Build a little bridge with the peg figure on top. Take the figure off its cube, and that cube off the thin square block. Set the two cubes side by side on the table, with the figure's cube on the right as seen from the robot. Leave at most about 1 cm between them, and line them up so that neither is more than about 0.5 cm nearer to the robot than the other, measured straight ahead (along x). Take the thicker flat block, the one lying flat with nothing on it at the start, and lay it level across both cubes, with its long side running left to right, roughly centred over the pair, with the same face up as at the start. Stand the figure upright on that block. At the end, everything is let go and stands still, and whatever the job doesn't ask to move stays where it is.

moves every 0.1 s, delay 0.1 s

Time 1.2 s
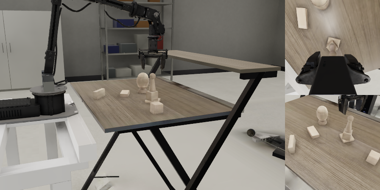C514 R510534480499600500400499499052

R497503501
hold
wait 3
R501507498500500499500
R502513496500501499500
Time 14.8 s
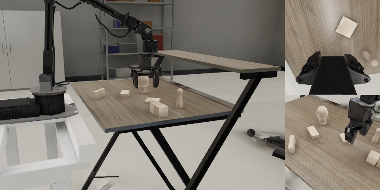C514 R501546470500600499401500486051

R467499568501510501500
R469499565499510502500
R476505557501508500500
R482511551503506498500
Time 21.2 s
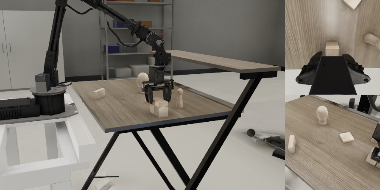C514 R513553446501600499407501463043

R503488502500500499509
R504476504500499498509
R507469506500502498505
R511464509500506497500
R521471521500513499500
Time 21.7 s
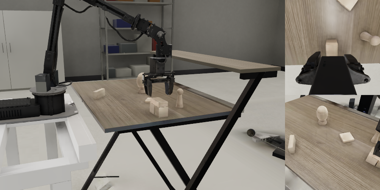C514 R515544447501600499406500467051

R531478531500518501500
R536488535500518501500
R533500535501518502500
R525509525501512499500
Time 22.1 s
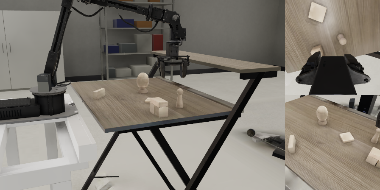C514 R528537459500600499400500495051

R519516515501505496500
R506519506501503499500
R497519501500501503500
R496510499
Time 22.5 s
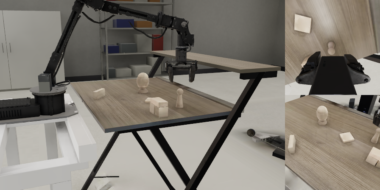C514 R532542463501600499400501500051

R498504497
R500501498
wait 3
R500508500
R499515500500501500500
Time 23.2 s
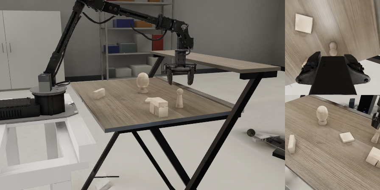C514 R531544463501600499400501500051

R499520499
R500521498500501500500
R500517498
R500513500
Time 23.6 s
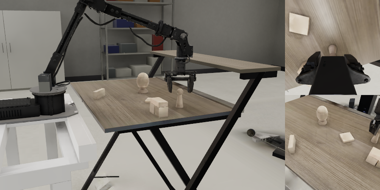C514 R531551463501600499400501500051

R500507501500500501460
R499502501500499501460
R499500501500499501462
R499500501500500501481
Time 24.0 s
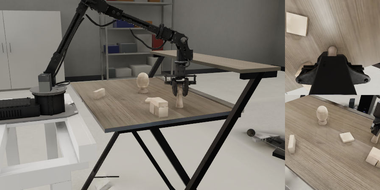C514 R531552463501600499400501500019

R500500500500500501482
R500500500500500500482
hold
R501486498500500499490
R503471495500500497490
R489469488500500500490
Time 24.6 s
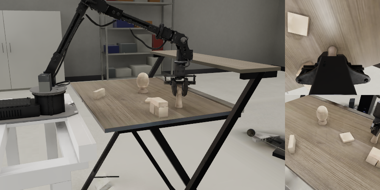C514 R531550462499600498400499500019

R479465481500499501490
R470465472
R466467468
R471476469500501498490
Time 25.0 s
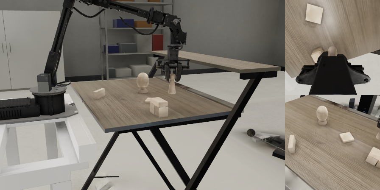C514 R520535451500600499400499499019

R477486471500501496490
R485501481
R492511489
R496517496500500501490
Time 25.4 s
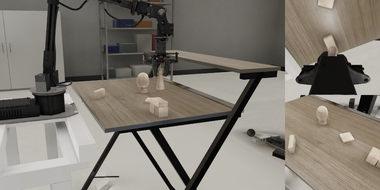C514 R514535445501600499400501500019

R498519498500500502490
R499511500
R499503503
hold
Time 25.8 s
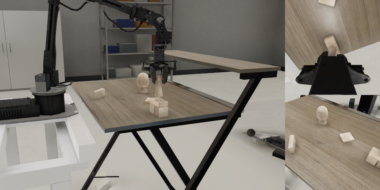C514 R514539444501600499400501500019

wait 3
R500505497
R500509496
R500509497
R500509499
